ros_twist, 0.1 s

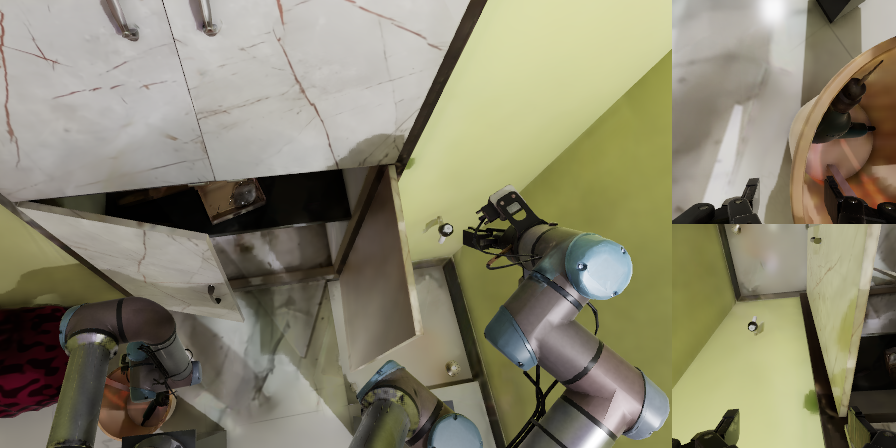R 370 -379 1212, 49 -5 -87, 3 100 -3, 87. L 299 491 84, -9 7 -99, -82 56 12, 55. Camera 102 25 1999, 35 -13 -93, -10 -99 10

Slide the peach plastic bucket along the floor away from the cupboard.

right_twist: {linear: {x: 0.000, y: 0.000, z: 0.000}, angular: {x: 0.00, y: 0.00, z: 0.00}}
right_gripper: {position: 0.087}
left_twist: {linear: {x: 0.000, y: 0.002, z: -0.011}, angular: {x: 0.00, y: 0.00, z: 0.00}}
left_gripper: {position: 0.056}
